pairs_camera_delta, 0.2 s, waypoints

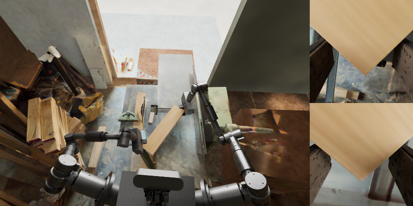R 227 68 1355, -10 55 83, -14 -84 53, 49. L -85 307 1198, 26 51 82, 14 82 -55, 51. Camera 1253, 1 -54 -84

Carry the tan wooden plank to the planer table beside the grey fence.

R: position x=+2 y=-4 z=+4 rotation rx=-0.2 ry=-1.4 rz=-3.2 grip=-7 | L: position x=+24 y=+3 z=-3 rotation rx=+0.4 ry=+0.3 rz=-0.4 grip=-7
